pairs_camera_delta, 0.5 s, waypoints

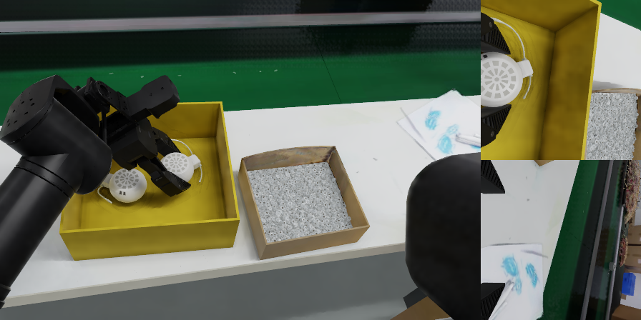R 478 -8 784, -52 -27 81, 82 -40 39, 108. L -116 22 802, 40 38 83, 30 81 -51, 66. Camera 712, 12 -56 -82

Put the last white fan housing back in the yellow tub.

L: position x=+1 y=+5 z=+8 rotation rx=+0.0 ry=+0.3 rz=+0.3 grip=-16
